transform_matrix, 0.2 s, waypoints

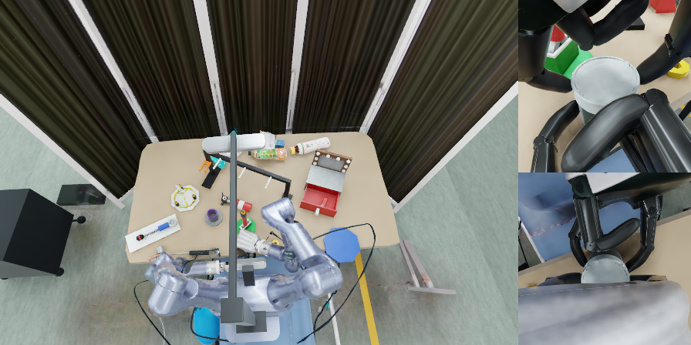R 217 5 59, 0 -1 -100, 34 94 0, 53, tips -13 85 138, -25 125 153, -27 73 96, -43 81 86, -57 79 69. L 211 11 24, 76 -45 -46, -51 -86 0, 49, tips 23 81 130, 44 120 146, 37 72 85, 53 78 76, 67 77 62. Camera -114 -38 1331, 48 -2 -88, -6 -100 -1
right matrix: -0.939 0.344 0.003 0.217 0.344 0.939 -0.006 0.005 -0.005 -0.005 -1.000 0.059; gripper: 0.053; thumb: -0.013 0.085 0.138; index: -0.025 0.125 0.153; middle: -0.027 0.073 0.096; ring: -0.043 0.081 0.086; little: -0.057 0.079 0.069
left matrix: 0.399 -0.507 0.764 0.211 -0.232 -0.862 -0.450 0.011 0.887 0.002 -0.461 0.024; gripper: 0.049; thumb: 0.023 0.081 0.130; index: 0.044 0.120 0.146; middle: 0.037 0.072 0.085; ring: 0.053 0.078 0.076; little: 0.067 0.077 0.062

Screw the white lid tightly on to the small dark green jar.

right matrix: -0.939 0.345 0.004 0.216 0.345 0.939 -0.008 0.005 -0.006 -0.006 -1.000 0.059; gripper: 0.073; thumb: -0.013 0.082 0.141; index: -0.025 0.131 0.154
left matrix: 0.398 -0.505 0.766 0.211 -0.233 -0.863 -0.448 0.011 0.887 0.001 -0.461 0.024; gripper: 0.000; thumb: 0.023 0.080 0.131; index: 0.044 0.119 0.146
